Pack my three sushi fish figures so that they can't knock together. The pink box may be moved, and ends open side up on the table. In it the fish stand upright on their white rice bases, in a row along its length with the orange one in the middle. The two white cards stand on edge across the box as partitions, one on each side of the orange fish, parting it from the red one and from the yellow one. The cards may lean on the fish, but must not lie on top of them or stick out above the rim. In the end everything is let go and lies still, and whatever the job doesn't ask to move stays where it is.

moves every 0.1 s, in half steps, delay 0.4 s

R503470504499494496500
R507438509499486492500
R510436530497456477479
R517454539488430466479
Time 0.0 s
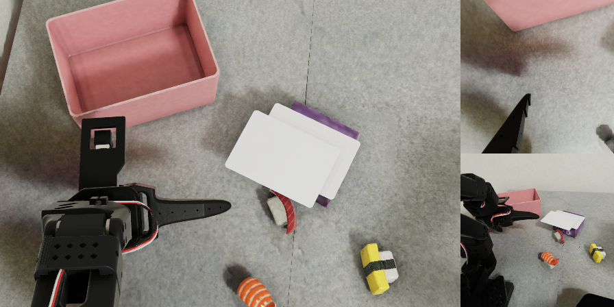C570 R475666299499590543600498508114

R521476539480426465468
R521488539480426469479
R519494539480424471470
R519496539481422475479
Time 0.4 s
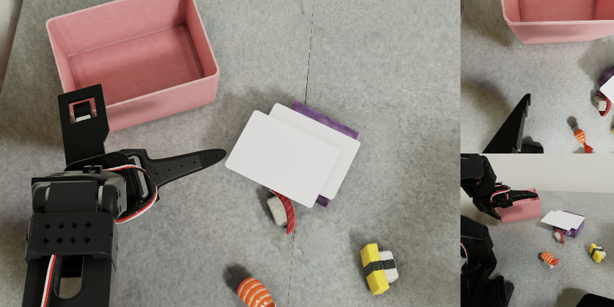C570 R476656303500592540594486533102

R519496539481422477471
R521496539480420481480
R519496537480422483472
R519498537482426487481
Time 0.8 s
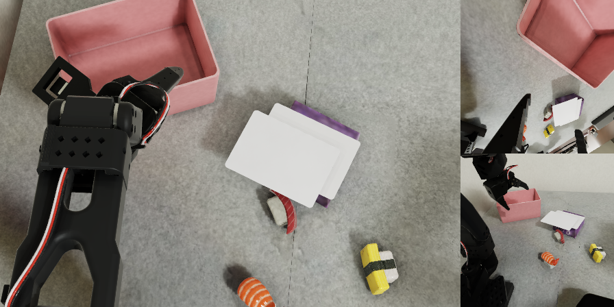C570 R479653312502596528553475581065

R517500526487446492482
R514502518491464495490
R509500509494482497494
R508502501
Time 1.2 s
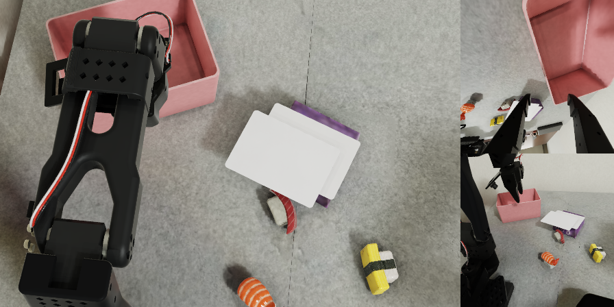C570 R482651320503599517491483598032

R506500497
R506500499
R506500499
R506500497
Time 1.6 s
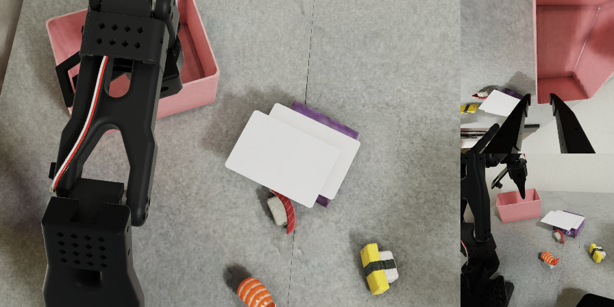C570 R483651324503599513469489594018

hold
hold
hold
hold
hold
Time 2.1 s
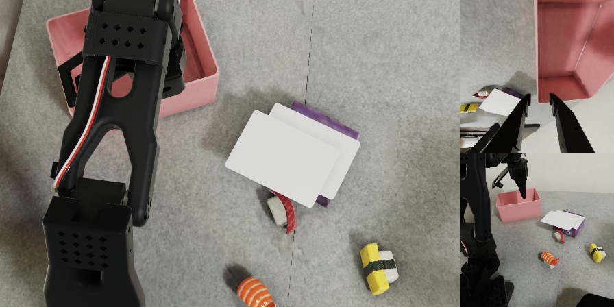C570 R483651324503599512469489594018

R495512507
R488522515
R490526511496500501495
R493526509494498501495
R493524507494498501495
R493520505
R494510503500500500486
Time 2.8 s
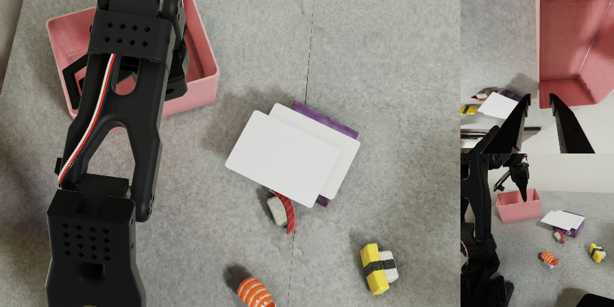C570 R484654324503600509469492595017

R492502503500498500487
R492500503500498500495
R494502503
R494502503
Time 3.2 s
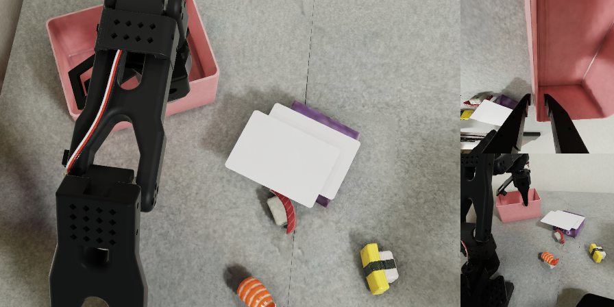C570 R484658325502600506469495595009

R494502501
R494502501
R494500501
hold
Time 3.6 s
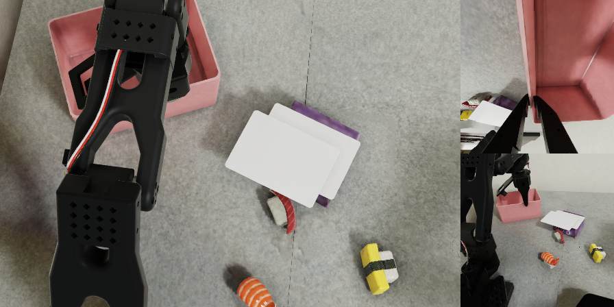C570 R484658325502600506469495595002

hold
hold
hold
R493498489500512500498
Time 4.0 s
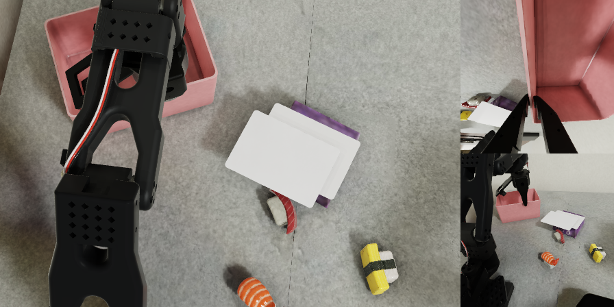C570 R483658326502600506468495595002

R489496478500522502498
R484496470498530502498
R482498465500536502498
R484498470500528502498
R487496476500522502498
R494498487500512500498
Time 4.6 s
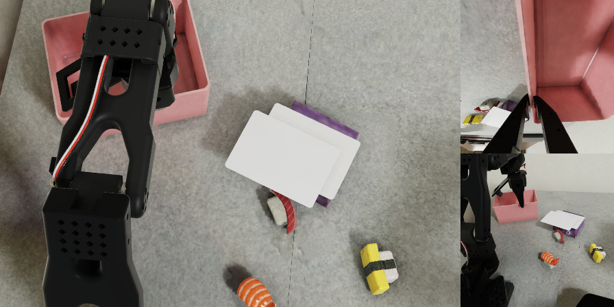C570 R481658323502600505480495598002

R501498496
hold
hold
R502498500502500500516
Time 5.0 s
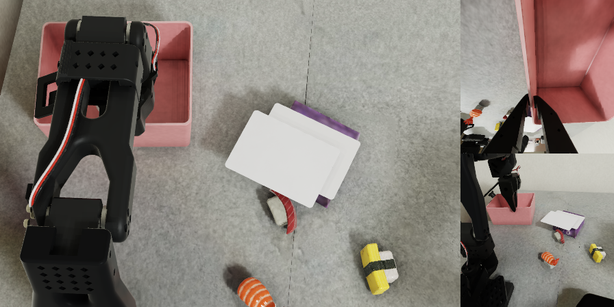C570 R478658317501600504499496600002

R502498500502500500516
R502498500500502500513
hold
hold
hold
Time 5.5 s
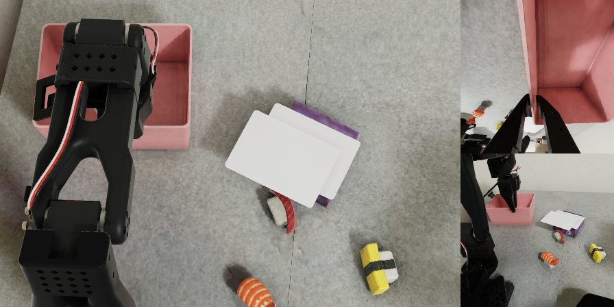C570 R478659316501600503500497600009

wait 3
R503478494
R504456486
R538456473508498499506
R572470457510496497506
R599488441507502495511
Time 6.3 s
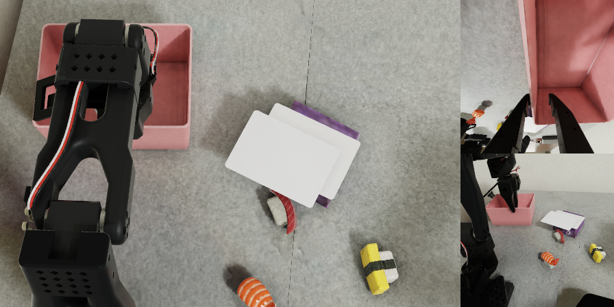C570 R478658316501600503500497600017

R605498437505506493508
R608502432503510492512
R608504432503512490508
R610504430501510490512
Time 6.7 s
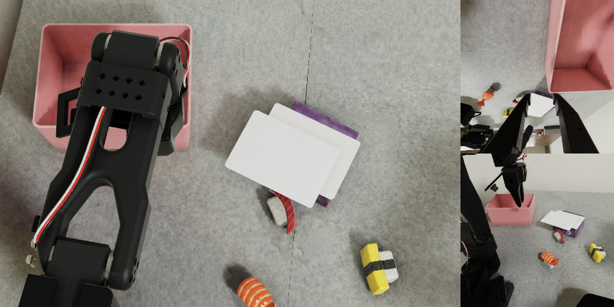C570 R487651309503600507497493600023

R610506430497506492508
R604522433495496491513
R598536432493486491509
R556558455493480495510
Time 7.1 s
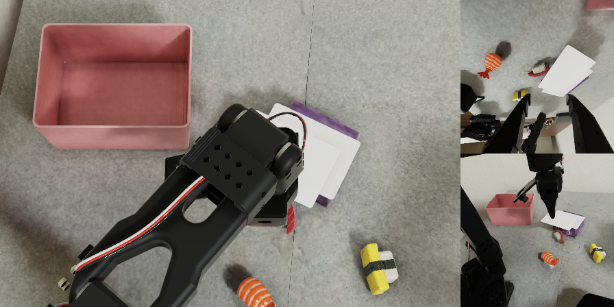C570 R509651296509599509500491600037

R521574479494476497506
R499550490494484503500
R497516494497498506500
R500504498
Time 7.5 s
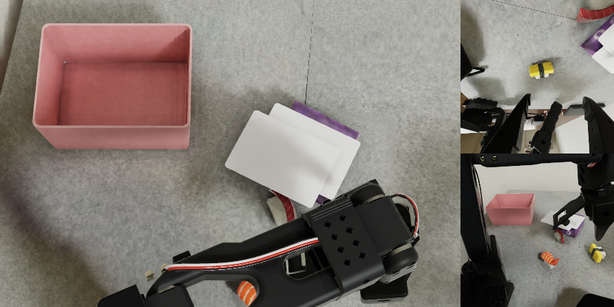C570 R530656284517598508491494599050

R499504496
R499502496
R501502496
hold
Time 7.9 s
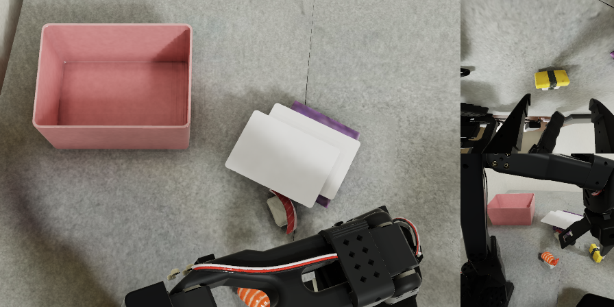C570 R531663282517598507483496598054

hold
hold
hold
R502512502498494500500
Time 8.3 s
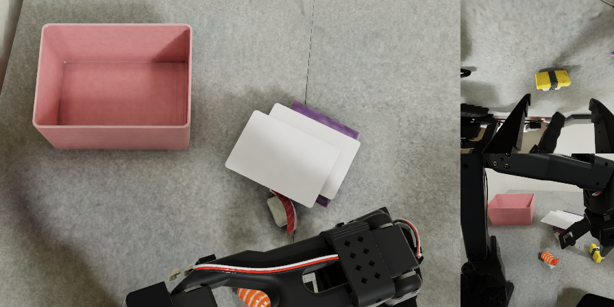C570 R531663282517598507483496599054

R504524503498488498500
R503528506498490498500
R499530508500494502500
R497524510
R497516508500494500500
R497508506500496500480
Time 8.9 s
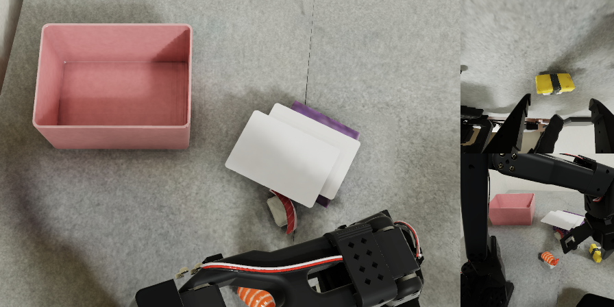C570 R532666282518598507478497598054

R495504505500498502480
R497502506500498500487
R497500506500498500493
R497500506500498500493
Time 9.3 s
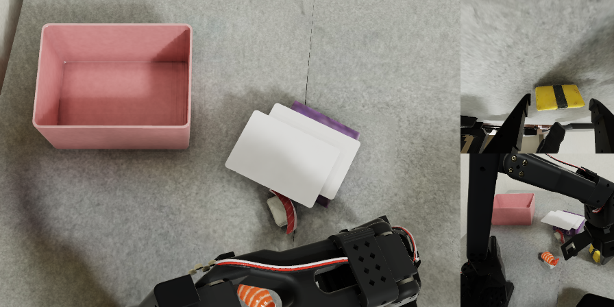C570 R532670282517598507477497597048

R497502506500498500493
R497500506
hold
hold
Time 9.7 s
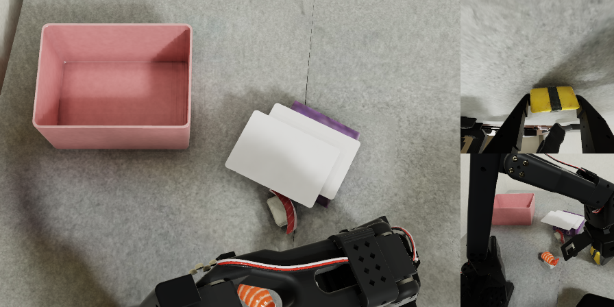C570 R532670282517598507477497597042

hold
hold
R502484502507522495490
R505470505515546490490
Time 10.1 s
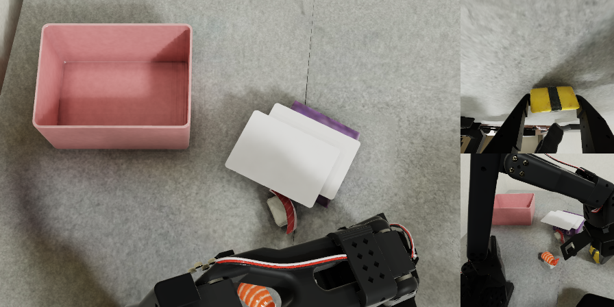C570 R532670283517598507476497597042

R509472509526570483490
R511478512537584481504
R506484513542586485500
R506486513548584488490
R507488511552580489490
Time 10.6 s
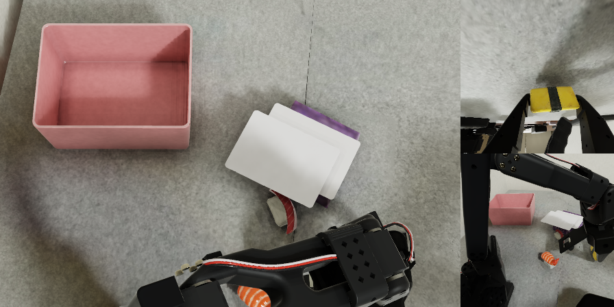C570 R532668284522597510500490600042

R505488511557578494504
R507488511561576496500
R507488511565572499490
R505492511568568503490
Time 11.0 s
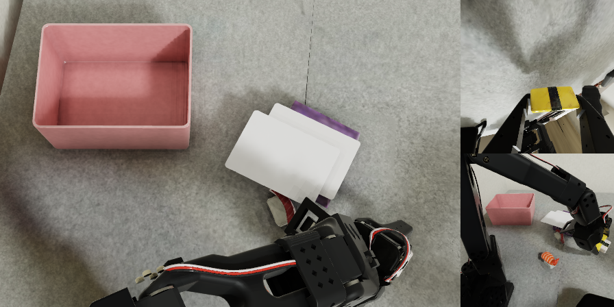C570 R534666286541589520557458570042

R505494511570564507504
R503496510573562510500
R503496510577558512490
R503502506577554514490
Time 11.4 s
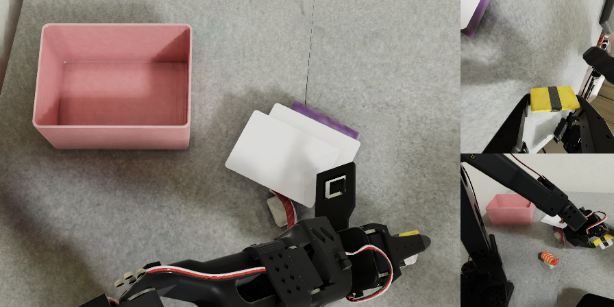C570 R535664288557576531579439502042

R501508504578550517504
R500520500563536512500
R500528498548524506490
R500526498526512501490
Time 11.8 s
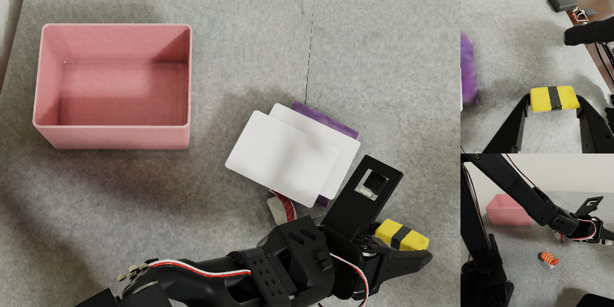C570 R536662291571556542565471430042

R502520498506502497504
R504506501
R504500501502502498490
R504498499
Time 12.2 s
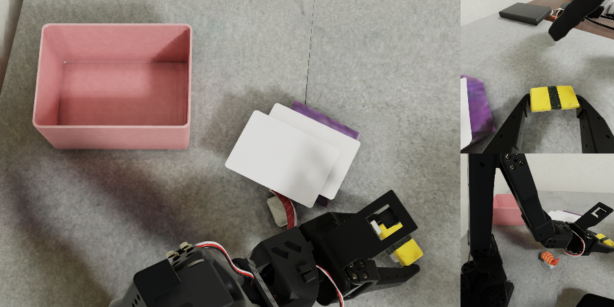C570 R535667291577544546551502414042

R504498499502502500504
R504498501
R504498501502502500490
hold
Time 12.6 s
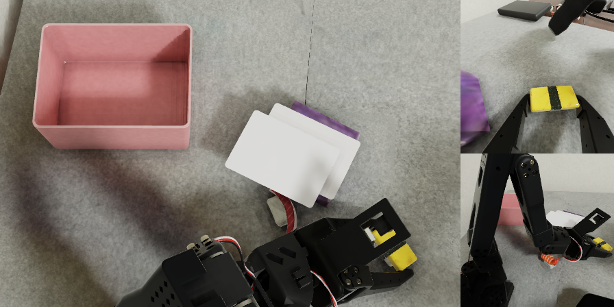C570 R535668291577543547551502414042

R502498498500500500504
hold
R502500500500500500514
R502500500500500500508
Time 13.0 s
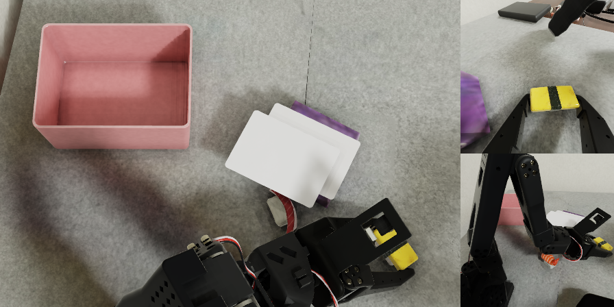C570 R536668291578542547550503414042

R500500498500500500505
hold
hold
hold
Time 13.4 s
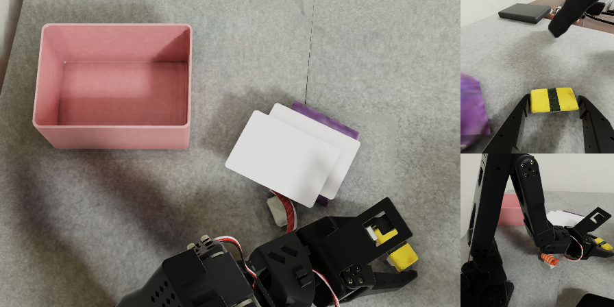C570 R536668291578541547550503414048

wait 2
R498490502495500509500
R496480501489498519500
R499464504480492513500
R499462504472486512500
R501464504455472508500
R501470506441456504500
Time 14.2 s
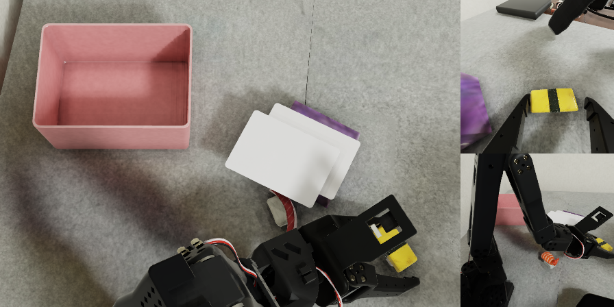C570 R536666291574550545550503414051

R504482501436448508493
R505492495434442511493
R503498492439436516492
R501504494443432521495
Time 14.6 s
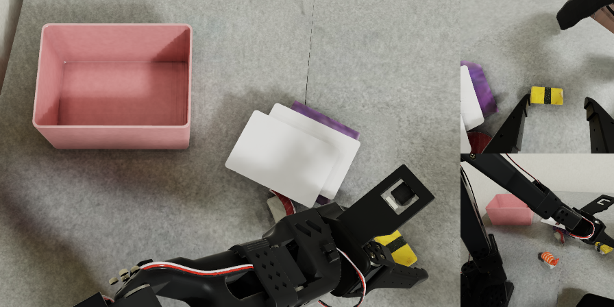C570 R535662291562569537563485424051

R503506494448430523494
R505506493456428528500
R505508493464432529495
R505510493472436531500
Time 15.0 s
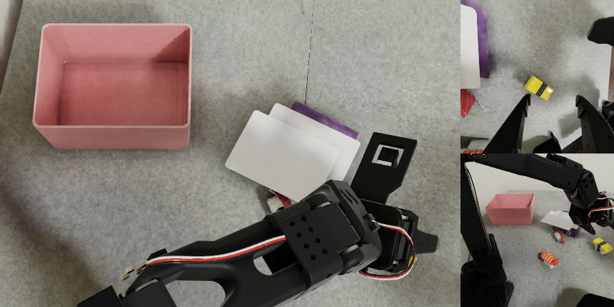C570 R535660291539589523591466475042

R503508494481454524500
R503508496490472517500
R503506496495486509500
R503506496
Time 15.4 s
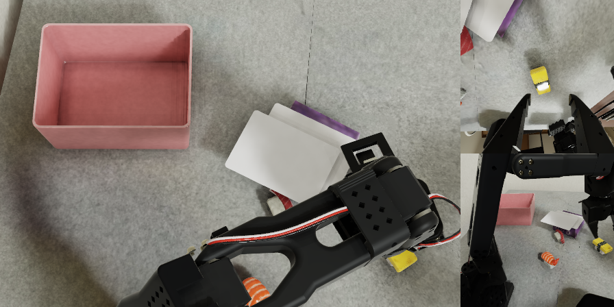C570 R535660290512599506593487536037

R501502496
R501502496
R501502496
R501502496
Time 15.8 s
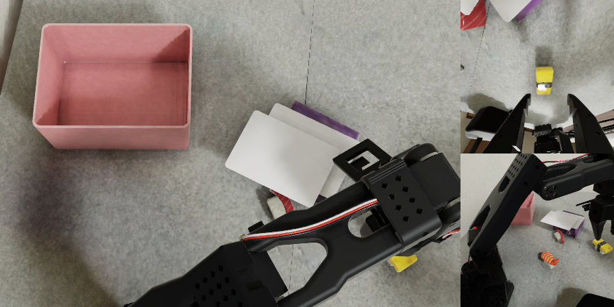C570 R535661290502600500585499553036

hold
hold
hold
hold
R501512504500498500500
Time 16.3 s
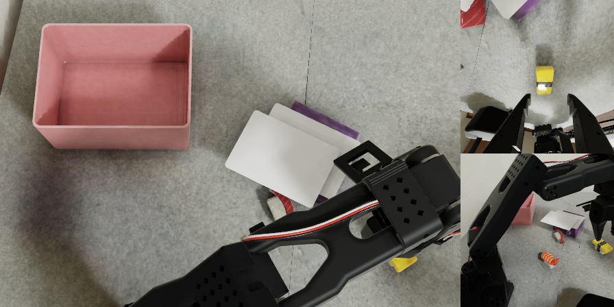C570 R535662289501600500585499553036

R503524508500496498500
R501530508
R499532506
R499524506
R501516506
R501508506500498498476
